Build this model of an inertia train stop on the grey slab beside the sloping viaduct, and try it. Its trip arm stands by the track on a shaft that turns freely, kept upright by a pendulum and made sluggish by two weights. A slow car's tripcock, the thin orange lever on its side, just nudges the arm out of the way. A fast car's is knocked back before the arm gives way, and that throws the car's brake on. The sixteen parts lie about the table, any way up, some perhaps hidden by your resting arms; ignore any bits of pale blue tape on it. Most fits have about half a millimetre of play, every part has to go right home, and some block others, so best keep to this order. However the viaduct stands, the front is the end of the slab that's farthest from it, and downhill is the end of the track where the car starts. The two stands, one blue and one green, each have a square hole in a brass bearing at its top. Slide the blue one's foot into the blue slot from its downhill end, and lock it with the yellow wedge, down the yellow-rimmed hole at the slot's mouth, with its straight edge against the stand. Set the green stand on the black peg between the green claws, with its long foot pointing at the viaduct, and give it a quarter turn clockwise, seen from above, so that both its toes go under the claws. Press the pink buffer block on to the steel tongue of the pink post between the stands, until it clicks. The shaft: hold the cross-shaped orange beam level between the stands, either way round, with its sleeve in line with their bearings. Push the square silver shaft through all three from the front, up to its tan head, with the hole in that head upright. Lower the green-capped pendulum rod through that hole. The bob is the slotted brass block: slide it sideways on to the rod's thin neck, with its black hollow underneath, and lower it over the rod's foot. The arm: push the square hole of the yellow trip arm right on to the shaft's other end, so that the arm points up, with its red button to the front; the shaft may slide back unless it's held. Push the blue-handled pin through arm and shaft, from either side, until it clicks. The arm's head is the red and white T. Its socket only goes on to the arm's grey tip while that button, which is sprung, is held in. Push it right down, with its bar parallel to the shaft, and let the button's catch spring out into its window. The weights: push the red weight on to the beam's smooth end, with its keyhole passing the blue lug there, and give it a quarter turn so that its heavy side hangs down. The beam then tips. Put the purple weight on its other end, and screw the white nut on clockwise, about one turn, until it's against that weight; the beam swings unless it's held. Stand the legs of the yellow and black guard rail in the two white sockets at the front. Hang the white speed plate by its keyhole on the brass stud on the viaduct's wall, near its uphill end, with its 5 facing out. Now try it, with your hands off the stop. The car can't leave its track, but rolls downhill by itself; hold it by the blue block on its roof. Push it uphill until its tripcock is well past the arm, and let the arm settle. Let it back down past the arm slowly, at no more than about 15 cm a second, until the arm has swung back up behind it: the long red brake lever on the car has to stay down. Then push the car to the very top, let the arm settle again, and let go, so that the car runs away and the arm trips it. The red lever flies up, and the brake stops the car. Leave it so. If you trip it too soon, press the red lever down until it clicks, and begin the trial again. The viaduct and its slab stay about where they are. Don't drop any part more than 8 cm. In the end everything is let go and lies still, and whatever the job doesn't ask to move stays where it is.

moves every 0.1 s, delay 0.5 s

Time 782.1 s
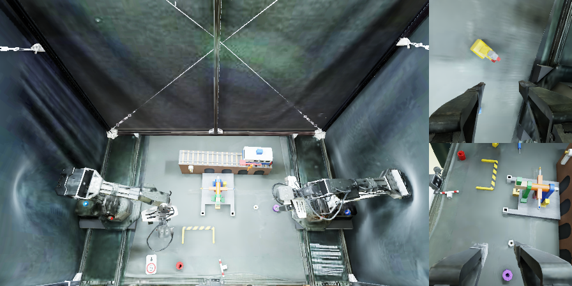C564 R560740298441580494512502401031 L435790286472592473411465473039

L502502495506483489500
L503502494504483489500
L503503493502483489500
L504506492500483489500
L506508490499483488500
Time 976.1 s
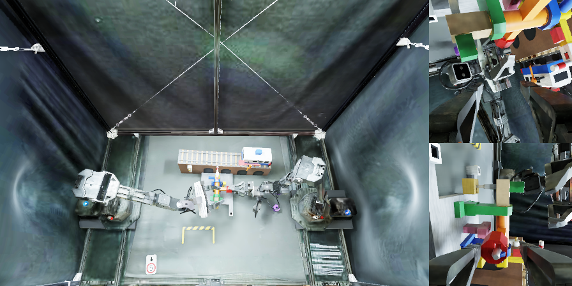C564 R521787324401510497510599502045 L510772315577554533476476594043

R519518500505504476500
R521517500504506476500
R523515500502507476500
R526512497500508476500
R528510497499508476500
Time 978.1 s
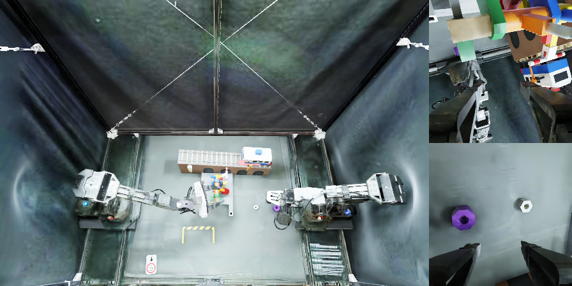C564 R569793313473596508595528489049 L510772315577554533476476594043

R506503493497501491500
R505503493497501492500
R505503493498501492500
R505502494498501492500
R505502494498501492500
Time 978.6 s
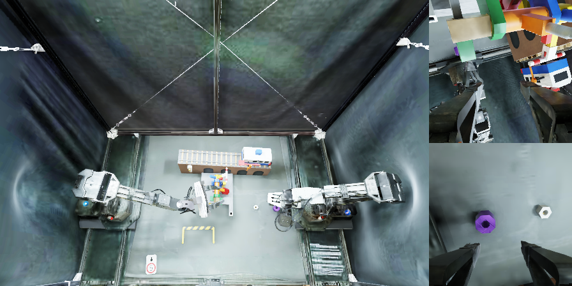C564 R574793310486599504598514486049 L510772315577554533476476594043

R501501496498501494500
R499500497499501496500
R497500498
R498500498
R497500498
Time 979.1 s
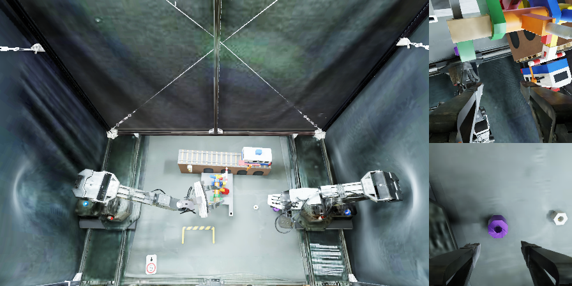C564 R578795307497600502599503485049 L510772315577554533476476594043

R497500499
R497500499
R498500499
R497500499
R498500499
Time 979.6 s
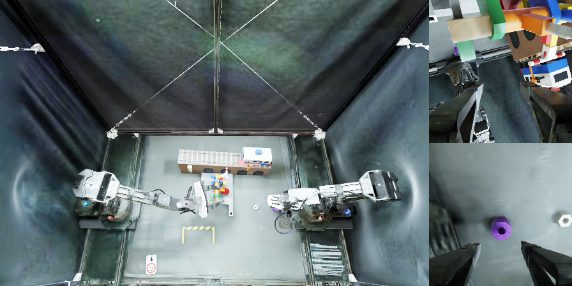C564 R579795307500600501599500484049 L510772315577554533476476594043

R498499499
R497500499
R497500499
R497500499
R497500499
R497509499
R499516499
R500517499
R503517499
R505516499
R505514499
R505512499
R505509499
R505510500
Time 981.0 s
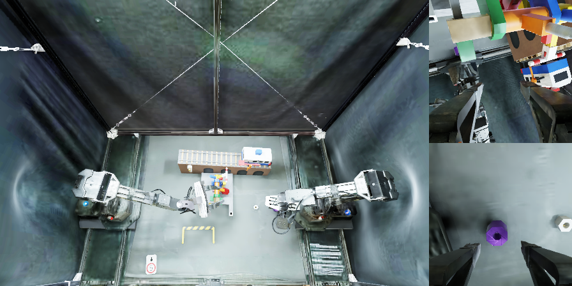C564 R577799307500600501599500484049 L510772315577554533476476594043

R506511500
R505511499
R506508500
R505505500
R505503500
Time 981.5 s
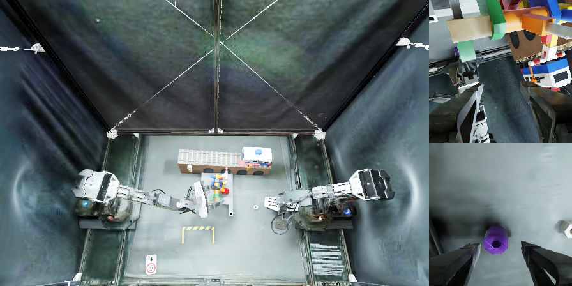C564 R577803306500600501599500484049 L510772315577554533476476594043

R506503500
R505503500
R505503500
R505503500
R506503500
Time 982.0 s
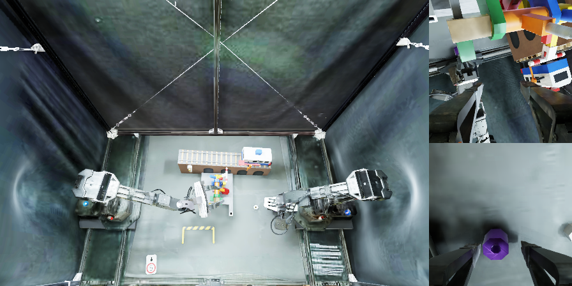C564 R577805306500600501599500484049 L510772315577554533476476594043

R505503500
R505503500
R505503500
R506503500
R506502500
R504502500
R504502500
R504502500
R503501500
R504502500
R504502500
R503501500
R504502500
R504502500
R503501500
R503501500
R504502500
R504502500
R503501500
R504502500
R505502500
R506503500
R506503500
R505502500
R504501500
R503501500
R503501500
R503501500
hold
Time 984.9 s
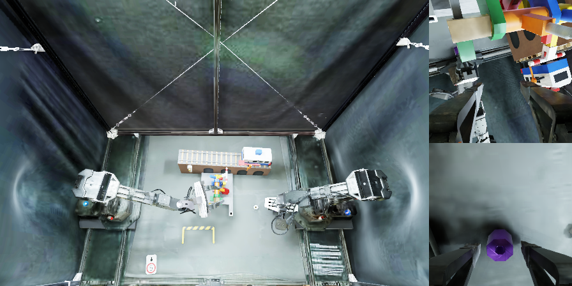C564 R578806306501600501599499484049 L510772315577554533476476594043

hold
R502501500
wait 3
R501500500500500500468
R501500500500500500468
R500500500500500500481
R501500500500500500488
R501500500500500500488
R501500500500500500488
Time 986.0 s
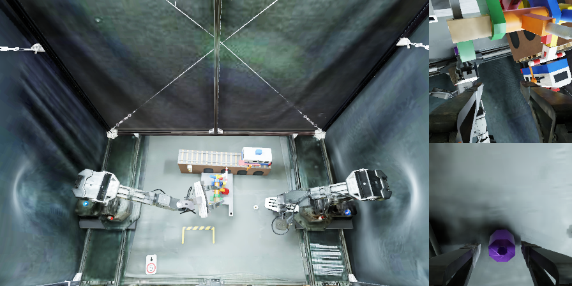C564 R579806306501600501599499484043 L510772315577554533476476594043

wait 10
R497488499500498501490 L487506502498496502500
R493476498501497502490 L475511503496493503500
R483475495502494506490 L464510502493491502500
R475481492503491510490 L460506498491490500500
R472486491504491512490 L460505497491491500500
R467488489503491513490 L459504494490491499500
R462488488503491514490 L458503493489491498500
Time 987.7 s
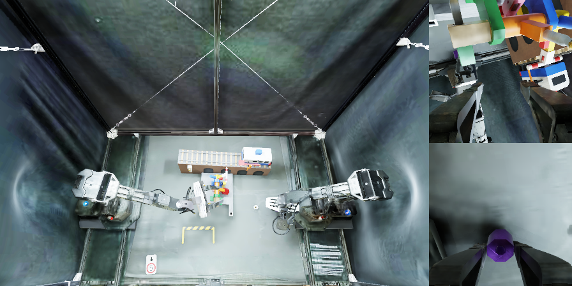C564 R579805306501600501599499484030 L508774316575556535474477594043

R464490489503492513490 L463502492490492498500
R461490487502492514490 L466502490489492498500
R457491485501493515490 L467501488488493497500
R458491485500494514490 L471501487488494497500
R458492484499494514490 L475500486488495496505
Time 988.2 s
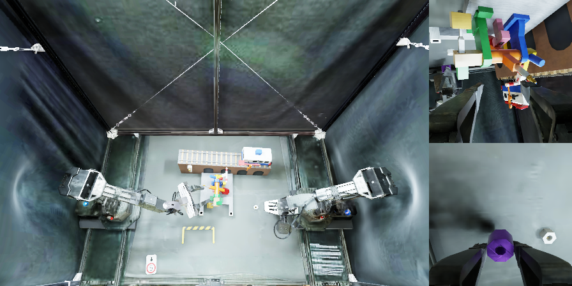C564 R571798303488599505599512497030 L491776316570561538459490591043

R456492483499494514490 L477500485488495496505
R454492482498495515490 L478500484488496496500
R454492481497495515490 L480499482488497496500
R453491480496495514490 L483498481487497496500
R454491480495495514490 L485498480487498496500
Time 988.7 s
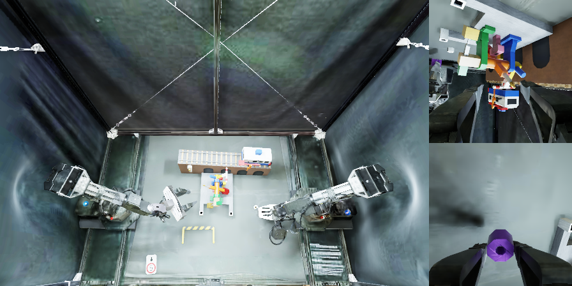C564 R557796297469595505595531507030 L477775312569563535448509585044

R454491479494495514490 L487496478487499495500
R454492479493495513490 L489496477487499495500
R453491479493495513490 L490495476487500496500
R453491480492496513490 L492494475487500496506
R453491481491496513490 L493493473487501496506
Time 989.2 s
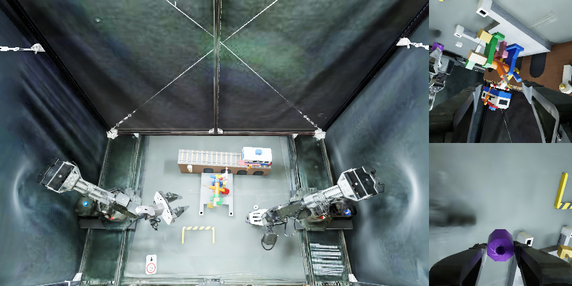C564 R540795291452588499587548512030 L469773305572563528445529578048

R453491482491496512490 L493492471487501497500
R454491481489496511490 L494490468486502497500
R454490481489496511490 L496487464486503496500
R455489481489494511490 L498484462486503496500
R456488481489494511490 L500484459488503496506
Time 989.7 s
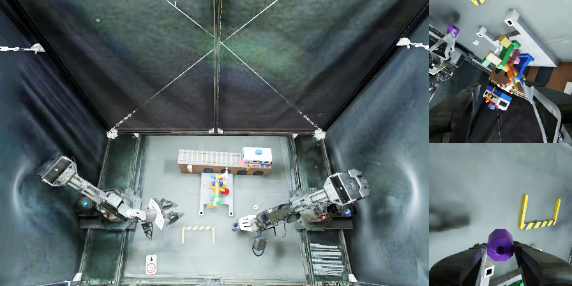C564 R523794281439578487577562514030 L465769296578561516447550568052

R456488483488494511490 L501484456490504497506
R457487482488494511490 L502485454491504497500
R457486483488494510490 L505492454497504498500
R457484483488494510490 L508498454502504498500
R458483484488493510490 L510502456505503498500
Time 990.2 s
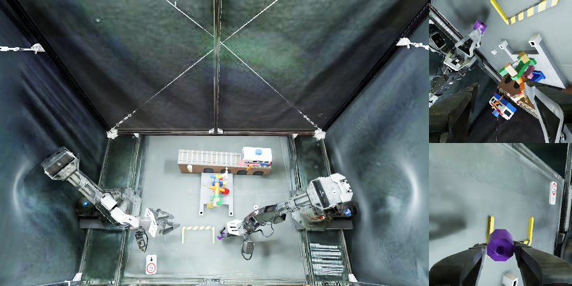C564 R507794273431567471567573509030 L463764283582558502452566558055

R471485491492496508490 L514511463511502497500
R483485497495498505490 L517520469517502497500
R490486500497500504490 L518527479520501498500
R492486501498501504490 L518529486521501499500
R492487502498501503490 L516528494520501499500
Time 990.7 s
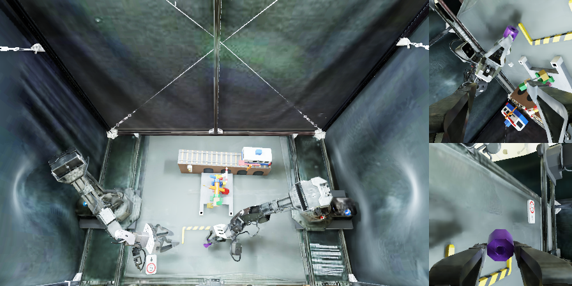C564 R491793264429553454558581503030 L464761265583555495457571556059

R492487501498501503490 L514525498518501499500
R493487501498501503490 L512519499514501499500
R493487502498501503490 L510514502511500499500
R492487502498501503490 L509511505508499500500
R493487501498501503490 L508508505507499500500
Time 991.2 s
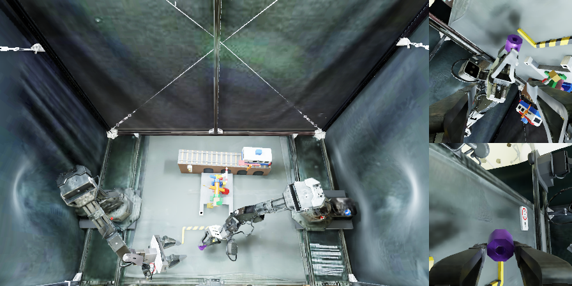C564 R488792263429549450556583502030 L471772257584554509458553574059

R493487501498501503490 L507506504506499500500
R493487501498501503490 L506505503505500500500
R493487501498501503490 L506504503504500499500
R492487502498501503490 L506505503504500499500
R493488501498501503490 L505505503504500500500
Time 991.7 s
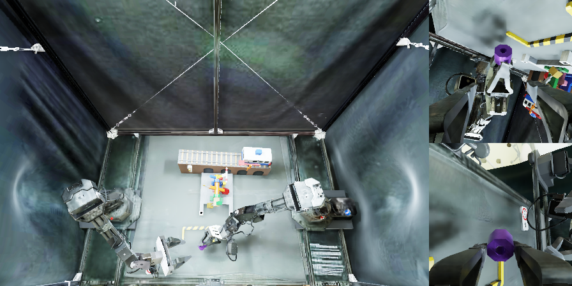C564 R488792263429549450556583502030 L475781258583552519458537583059

R496492501 L504503503503499500500
R497493501 L503500501
R497493501 L503499500
R497493501 L503499499
R497493501 L502499499
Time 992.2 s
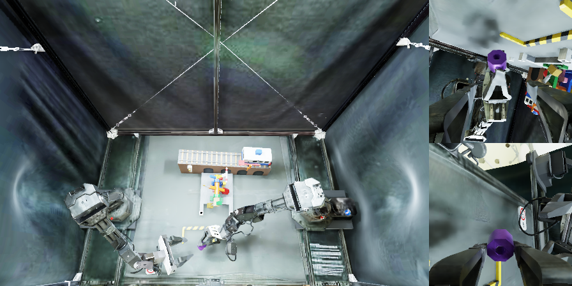C564 R487791263428548449555584501030 L476784260583551522458531585059

R497493501 L502498499
R497493501 L502498499
R497493501 L502498499
R498494501 L502498499
R498494500 L502498499
R498494500 L502499499
R498494500
R498494500
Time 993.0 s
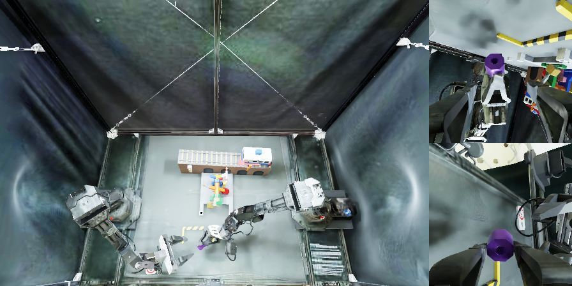C564 R486791263428547450555584500030 L477785261583551524457529586059

R499495500
R498494500
R499495499
R499495500
R499495499
